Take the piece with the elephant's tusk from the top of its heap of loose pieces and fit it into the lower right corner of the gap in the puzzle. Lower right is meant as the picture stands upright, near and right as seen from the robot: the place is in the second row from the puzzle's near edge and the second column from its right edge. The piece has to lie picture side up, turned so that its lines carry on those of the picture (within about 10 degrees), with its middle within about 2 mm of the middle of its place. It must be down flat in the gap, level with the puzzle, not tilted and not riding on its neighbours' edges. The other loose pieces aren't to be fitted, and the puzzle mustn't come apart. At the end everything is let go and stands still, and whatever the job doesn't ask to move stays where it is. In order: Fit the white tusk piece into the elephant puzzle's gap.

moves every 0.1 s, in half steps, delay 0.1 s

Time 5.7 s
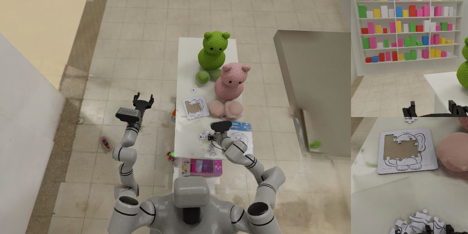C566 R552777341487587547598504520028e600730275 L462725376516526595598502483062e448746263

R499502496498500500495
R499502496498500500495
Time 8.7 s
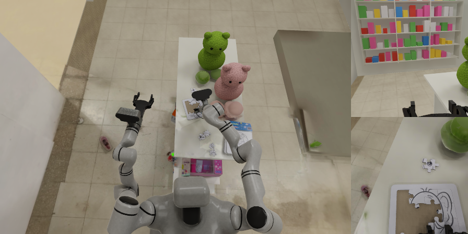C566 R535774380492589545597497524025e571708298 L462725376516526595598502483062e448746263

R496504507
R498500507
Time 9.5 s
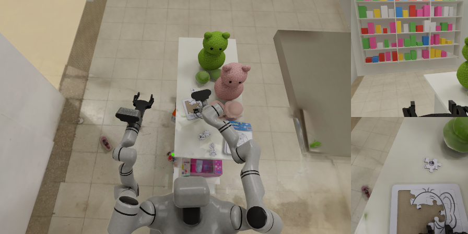C566 R534776380491588546597497525025e570709298 L462725376516526595598502483062e448746263

R501496504
R499496502
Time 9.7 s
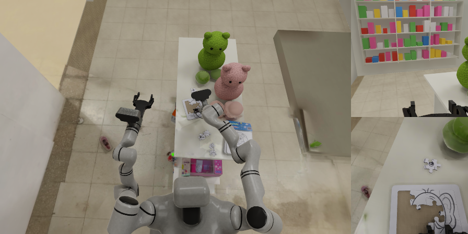C566 R535775380492588546597497524025e570709298 L462725376516526595598502483062e448746263

hold
hold
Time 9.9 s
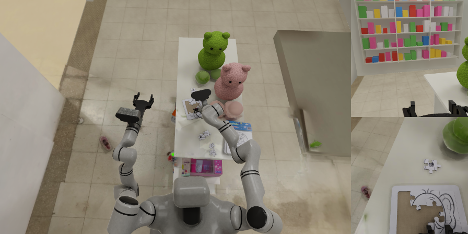C566 R534775381492588546597496525025e570708298 L462725376516526595598502483062e448746263

hold
R500502502
R502506501
R502506500
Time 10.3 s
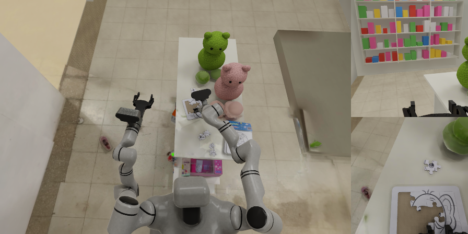C566 R534775381491588547597496524025e570708298 L462725376516526595598502483062e448746263

R501506498
R501504498
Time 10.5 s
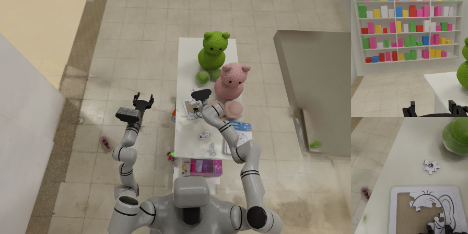C566 R535775381491588547597496524025e571709298 L462725376516526595598502483062e448746263

R501504498
R501504498
R501504498
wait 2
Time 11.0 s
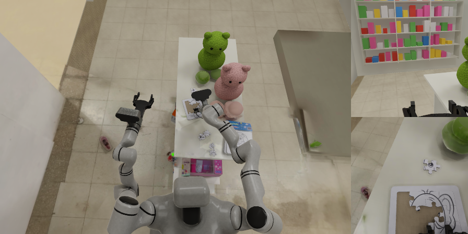C566 R535776381492588547597496524025e571709298 L462725376516526595598502483062e448746263

hold
hold
R498500499
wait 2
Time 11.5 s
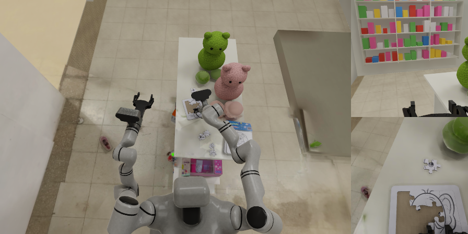C566 R535776381491588546597496525025e571709298 L462725376516526595598502483062e448746263

hold
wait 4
R500500500500500498514
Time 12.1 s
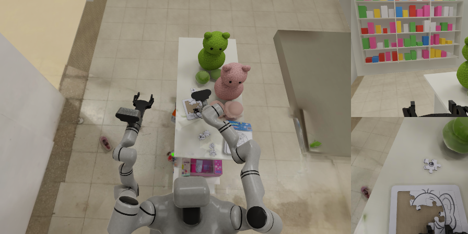C566 R535776381492588546597496524025e570709298 L462725376516526595598502483062e448746263

R500500500500500498507
hold
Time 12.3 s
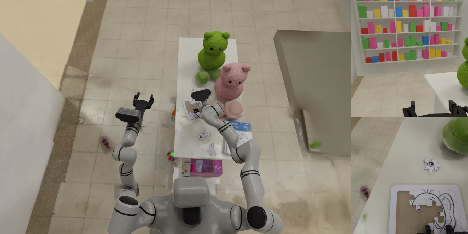C566 R535776381492588546597496524032e570709298 L462725376516526595598502483062e448746263

hold
hold
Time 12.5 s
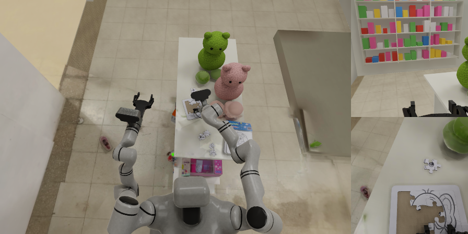C566 R534776381492588546597496525033e570708298 L462725376516526595598502483062e448746263

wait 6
R502480493
R504460484
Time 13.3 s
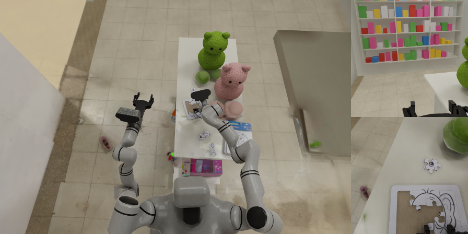C566 R535775380492588546597496525033e570708298 L462725376516526595598502483062e448746263

R511460477
R514476472
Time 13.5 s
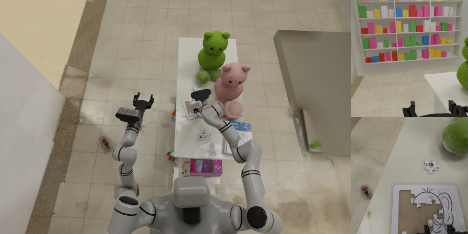C566 R535771378492588546597495525033e572708298 L462725376516526595598502483062e448746263

R514488474
R509492485
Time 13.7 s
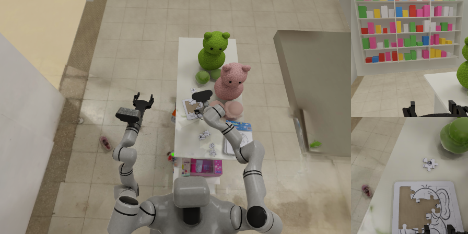C566 R535769375492588546597496525033e575709297 L462725376516526595598502483062e448746263

R509496487
R509496485
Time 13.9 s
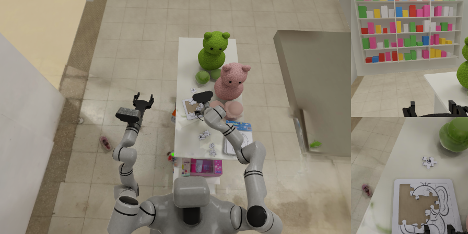C566 R536769374492588546597496525033e576710297 L462725376516526595598502483062e448746263

R511498485
R509498487
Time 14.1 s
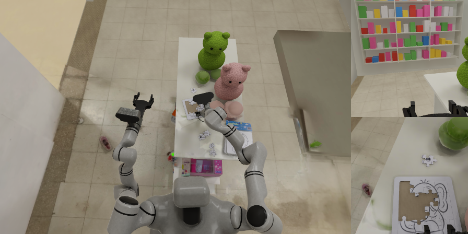C566 R536768372492588546597496525033e577711297 L462725376516526595598502483062e448746263

R509498487
R507498488
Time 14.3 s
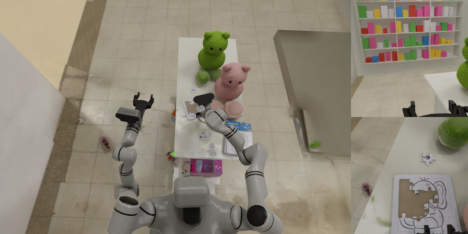C566 R537768370492588546597496525033e579712296 L462725376516526595598502483062e448746263

R508498490
R505498495
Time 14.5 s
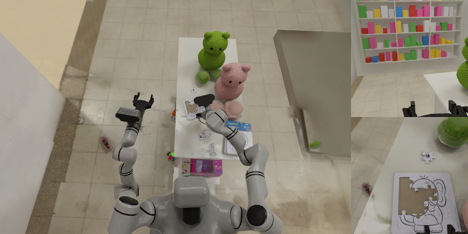C566 R537768369492588546597496525033e579712296 L462725376516526595598502483062e448746263

R504498501
hold
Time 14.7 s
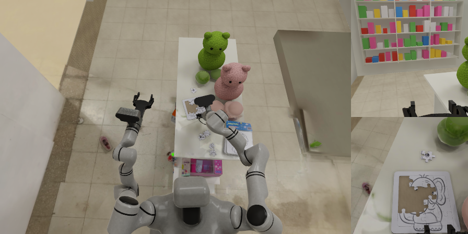C566 R538768369492588546597496525033e580712296 L462725376516526595598502483062e448746263

hold
hold
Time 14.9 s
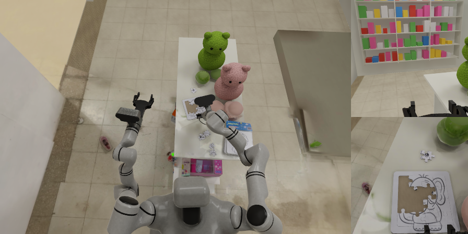C566 R538768369492588546597496525033e580712296 L462725376516526595598502483062e448746263

hold
hold
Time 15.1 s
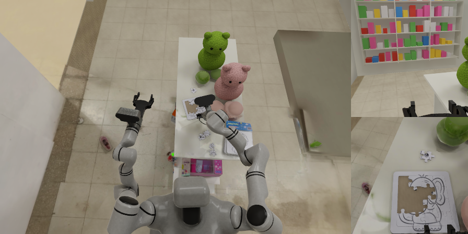C566 R538768369492588546597496525033e580712296 L462725376516526595598502483062e448746263

hold
hold
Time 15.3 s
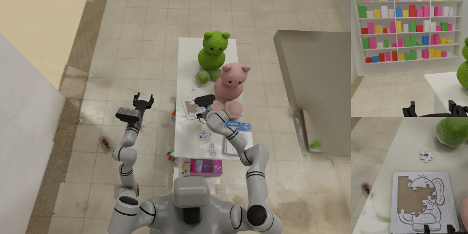C566 R538768369492588546597495525033e580712296 L462725376516526595598502483062e448746263

hold
hold
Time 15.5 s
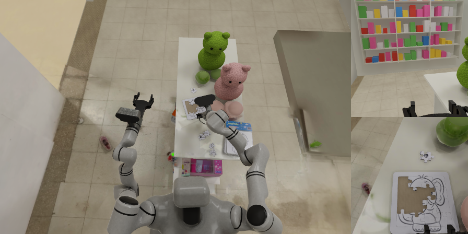C566 R538768369492588546597496525033e580712296 L462725376516526595598502483062e448746263

hold
hold
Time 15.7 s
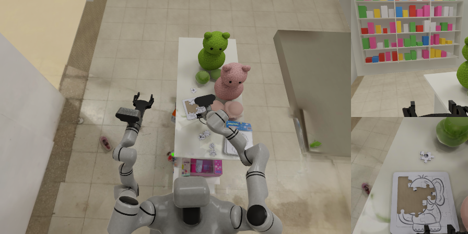C566 R538768369492588546597496525033e580712296 L462725376516526595598502483062e448746263

hold
hold
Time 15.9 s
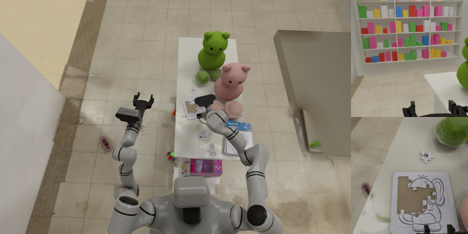C566 R538768369492588546597496525033e580712296 L462725376516526595598502483062e448746263

done
